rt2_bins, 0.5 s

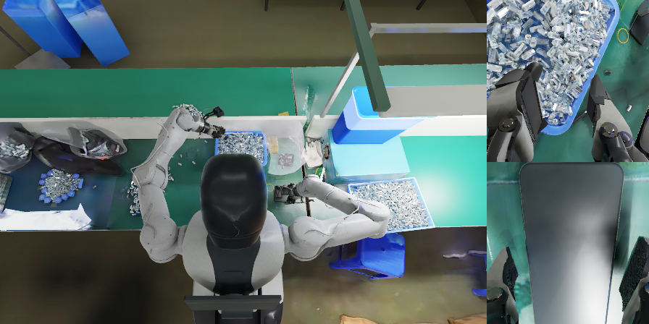R 264 -279 12, 2 38 -93, 100 -7 0, 90. L 539 64 239, -1 -73 -68, -76 -44 48, 34. Camera -45 -31 1319, 37 0 -93, -1 -100 0

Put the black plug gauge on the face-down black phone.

0 132 152 160 115 130 114 64 128 128 128 128 128 128 183
